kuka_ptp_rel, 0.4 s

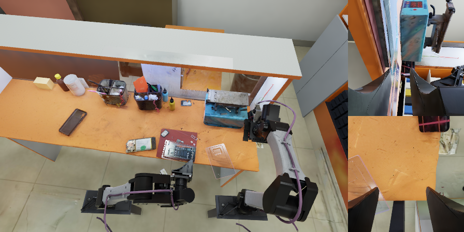R joints -11 80 62 -48 -2 -5, 287 -361 132, 40 -3 -91, -9 -100 0, 65. L joints -87 136 45 69 -81 -111, 188 -72 29, 100 -8 -6, 6 -1 100, 24. Camera -81 -6 955, 51 2 -86, 4 -100 -1

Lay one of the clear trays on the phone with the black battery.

R: GRIP(64.0)
L: PTP_REL {A1 -1.35, A2 0.17, A3 -1.37, A4 2.72, A5 0.08, A6 0.93}
